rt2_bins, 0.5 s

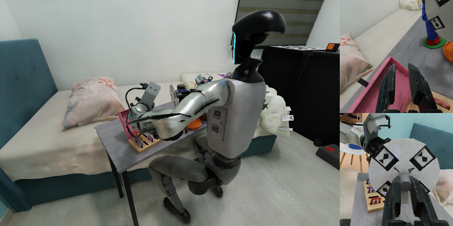R 239 75 286, 28 95 16, 92 -32 24, 15. L 276 211 271, 71 -68 -20, -68 -59 -43, 20. Camera -272 501 563, 70 -51 -49, -59 -81 0

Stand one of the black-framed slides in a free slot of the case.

0 128 128 135 150 136 123 255 111 115 124 114 113 132 191
